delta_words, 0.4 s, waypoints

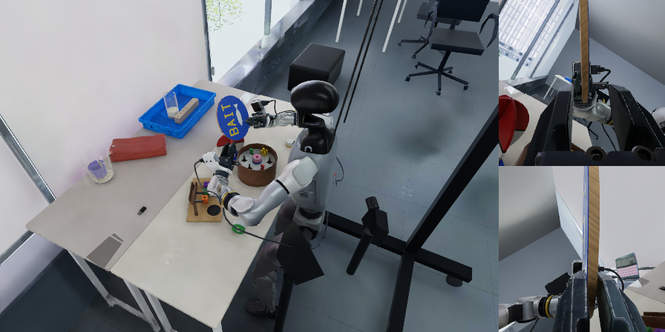R -7 731 984, -67 -43 -61, -73 54 42, 6. L -64 742 860, 23 -41 88, 74 -51 -43, 25. Camera 966, 1 70 71, 100 -1 0

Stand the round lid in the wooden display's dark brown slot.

R up 9 away 1 tipaway 1 tipleft 2 close 6 L up 1 open 1
